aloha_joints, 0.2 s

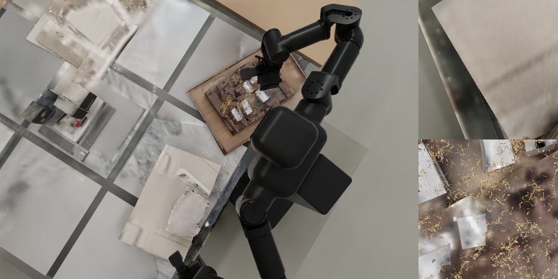R joints -53 -89 80 -137 -89 71 -16, 208 -337 144, 0 2 -100, 71 -71 -2, 0. L joints 92 38 61 -116 11 40 -54, -1 628 131, 0 0 -100, -36 -93 0, 0. Camera 203 180 1386, 5 -9 -99, -84 -54 1
[1.598, 0.670, 1.062, -2.018, 0.192, 0.701, -0.950, 0.00, -0.933, -1.546, 1.390, -2.385, -1.551, 1.241, -0.277, 0.00]

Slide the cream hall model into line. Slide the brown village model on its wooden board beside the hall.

[1.598, 0.670, 1.062, -2.018, 0.192, 0.701, -0.950, 0.00, -0.931, -1.565, 1.392, -2.380, -1.544, 1.233, -0.275, 0.00]
